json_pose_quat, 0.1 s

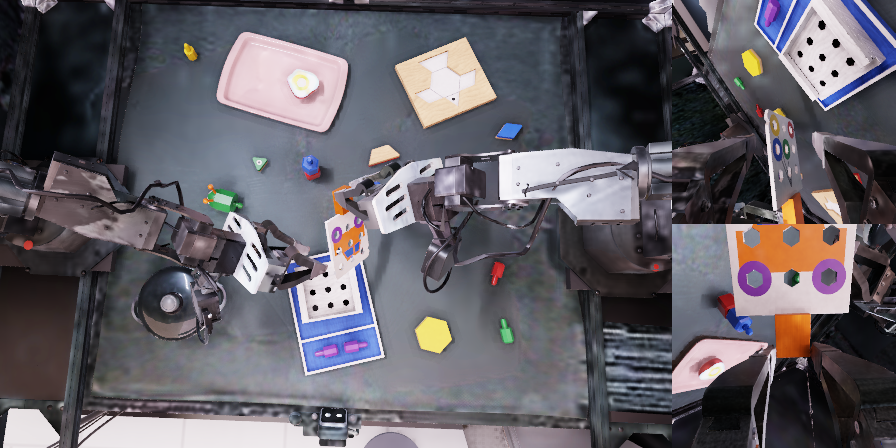R 26 -8 166, 4 71 -70, -52 61 59, 26. L -67 43 135, -12 -76 -64, 51 50 -69, 48. Camera -104 4 708, 15 1 -99, 4 -100 0
{"right": {"position": [0.026, -0.008, 0.166], "rotation": [0.122, -0.245, 0.889, 0.368], "gripper": 0.026}, "left": {"position": [-0.067, 0.043, 0.135], "rotation": [0.058, 0.269, 0.865, -0.419], "gripper": 0.048}}

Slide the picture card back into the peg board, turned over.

{"right": {"position": [0.016, -0.008, 0.164], "rotation": [0.147, -0.273, 0.853, 0.420], "gripper": 0.015}, "left": {"position": [-0.056, 0.046, 0.151], "rotation": [0.086, 0.307, 0.810, -0.492]}}
